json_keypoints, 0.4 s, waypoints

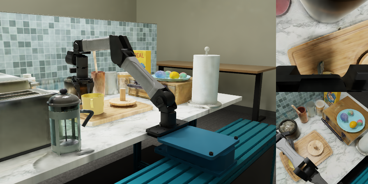R 453 85 84, 10 -4 -99, -35 -94 0, 44. Camera -583 774 347, 68 -70 -19, -72 -70 0
{"arm": {"points": [440.7, 89.8, 203.1, 464.2, 115.4, 83.9, 441.9, 55.4, 83.8]}}

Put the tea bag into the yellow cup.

{"arm": {"points": [449.2, 93.9, 167.4, 460.5, 123.3, 47.3, 438.7, 63.5, 47.5]}}
